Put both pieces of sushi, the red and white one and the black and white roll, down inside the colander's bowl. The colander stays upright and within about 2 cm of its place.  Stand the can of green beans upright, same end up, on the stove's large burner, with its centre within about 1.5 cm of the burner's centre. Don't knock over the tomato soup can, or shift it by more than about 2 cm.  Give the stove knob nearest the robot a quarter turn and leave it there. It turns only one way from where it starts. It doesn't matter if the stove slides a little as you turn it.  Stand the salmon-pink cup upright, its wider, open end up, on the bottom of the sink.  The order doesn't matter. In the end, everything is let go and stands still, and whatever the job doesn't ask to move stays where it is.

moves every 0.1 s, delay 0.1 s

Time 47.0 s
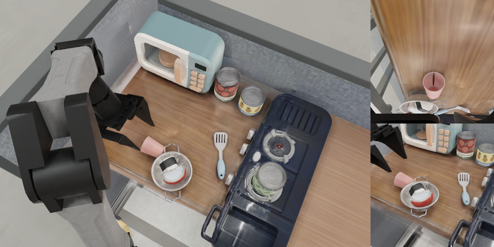C565 R481673319535592482546500589067

hold
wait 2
R501509500
R502518499
R503526499
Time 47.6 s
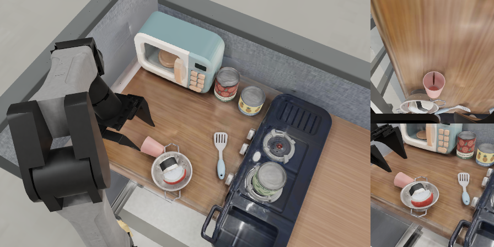C565 R481673319536592481546500589067

R503532498
R503527500
R503524503
R503522504503500501500
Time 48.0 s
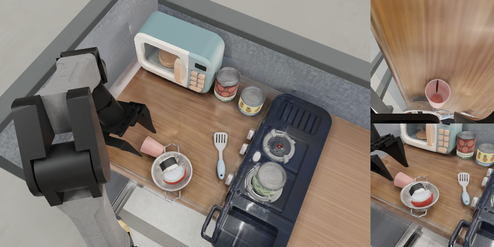C565 R481679317536591479546502589067

R503522503
R503521502
R504519502
R504518502
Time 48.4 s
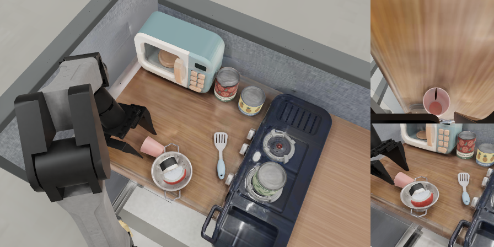C565 R481683318536591479546502589067

R504515501
R505515500
R505515500
R505514500
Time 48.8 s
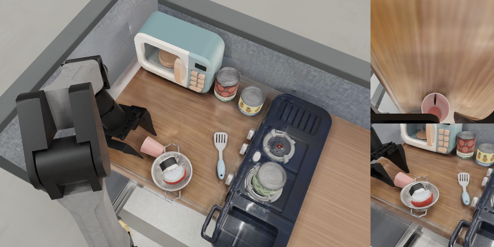C565 R481686318536591480546501589067

R505512500
R505510500
R505508499
R505508499
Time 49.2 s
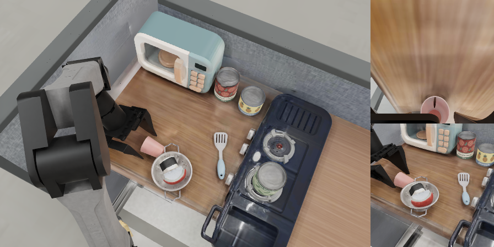C565 R481687318536591480546501589067

R504506500
R502504502501500501460
R501502502501499501460
R500501500500500501460
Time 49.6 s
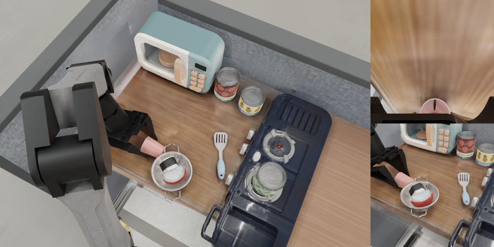C565 R482689318536591480547501588052

R500501499500500501461
R500501499500500501461
R500501499500500501461
hold
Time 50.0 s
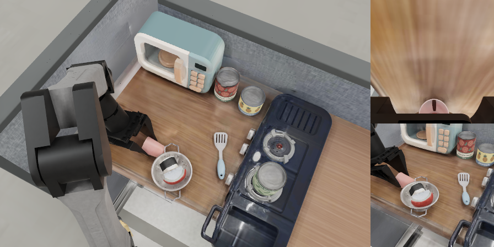C565 R482689318536591481546501589040

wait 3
R499490501
R498480503
R500460503502503501490
R503441502505505501490
